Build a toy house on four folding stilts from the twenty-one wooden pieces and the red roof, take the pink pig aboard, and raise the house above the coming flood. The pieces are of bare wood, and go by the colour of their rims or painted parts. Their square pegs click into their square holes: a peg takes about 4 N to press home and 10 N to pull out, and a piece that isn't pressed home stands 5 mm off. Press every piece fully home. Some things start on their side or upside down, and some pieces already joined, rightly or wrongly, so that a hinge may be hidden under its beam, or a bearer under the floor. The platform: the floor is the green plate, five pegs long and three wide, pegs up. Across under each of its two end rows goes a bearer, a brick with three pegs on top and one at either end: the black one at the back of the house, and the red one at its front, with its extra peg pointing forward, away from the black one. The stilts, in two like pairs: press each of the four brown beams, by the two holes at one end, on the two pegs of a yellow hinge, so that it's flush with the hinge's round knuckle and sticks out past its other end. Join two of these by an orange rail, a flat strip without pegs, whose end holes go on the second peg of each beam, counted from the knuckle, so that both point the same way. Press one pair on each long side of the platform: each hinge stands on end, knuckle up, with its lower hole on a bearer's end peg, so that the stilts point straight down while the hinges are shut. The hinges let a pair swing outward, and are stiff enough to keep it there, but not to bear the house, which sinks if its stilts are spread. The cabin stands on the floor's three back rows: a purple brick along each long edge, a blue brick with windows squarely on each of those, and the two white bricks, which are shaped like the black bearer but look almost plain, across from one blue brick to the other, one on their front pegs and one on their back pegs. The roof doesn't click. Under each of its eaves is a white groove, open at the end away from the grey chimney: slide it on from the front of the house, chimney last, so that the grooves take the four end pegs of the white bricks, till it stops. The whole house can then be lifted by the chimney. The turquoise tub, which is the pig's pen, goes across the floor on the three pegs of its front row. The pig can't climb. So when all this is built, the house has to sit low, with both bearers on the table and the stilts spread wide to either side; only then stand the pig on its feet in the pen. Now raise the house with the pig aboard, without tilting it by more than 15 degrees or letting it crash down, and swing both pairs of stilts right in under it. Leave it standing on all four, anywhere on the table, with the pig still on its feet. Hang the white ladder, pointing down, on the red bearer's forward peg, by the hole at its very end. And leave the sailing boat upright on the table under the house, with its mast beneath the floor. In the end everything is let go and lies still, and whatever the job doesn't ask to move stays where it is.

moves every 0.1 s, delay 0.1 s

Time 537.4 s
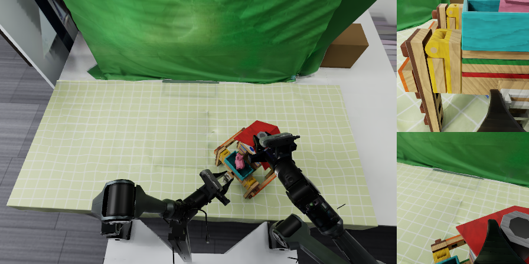C563 R551670333473542586595500530032 L531717314575527561563499423031

R504532496489503495490 L502501502
R504532496489503495490 L499504502500500501490
R506532497489503496490 L497508502
R506532497489503496490 L497509502500499502490
R504532497489502495490 L497509502
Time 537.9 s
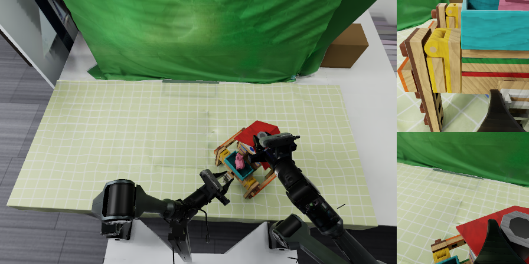C563 R551670333473542586595500530032 L532718314575527561563500422031

R504532497489503495490 L497507501
R505532497489503495490 L497508501
R505532497489503496490 L497508501
R506532497489503496490 L497508501
R505532497489503495490 L499507502
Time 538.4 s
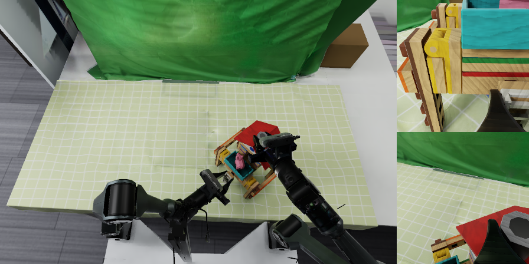C563 R551670333473542586595500530032 L532718314575526561563501422031

R504532497489503495490 L500505502
R504532497489503496490 L501503503499500500490
R506532497489503496490 L502500502
R506532497489503496490 L501501502
R504532497489503495490 L501501501
